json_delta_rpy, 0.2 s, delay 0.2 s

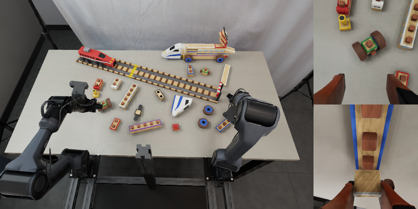R 290 -450 49, 32 -42 -85, 77 64 -3, 31. L 230 277 167, 50 -5 -86, -11 -99 0, 50. Camera -192 -49 903, 50 3 -86, 3 -100 -2

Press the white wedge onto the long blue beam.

{"right": {"position": {"x": -2.3, "y": -1.2, "z": -3.0}, "rotation": {"roll": -0.6, "pitch": -1.2, "yaw": 0.0}, "grip": 0.17}, "left": {"grip": 0.51}}
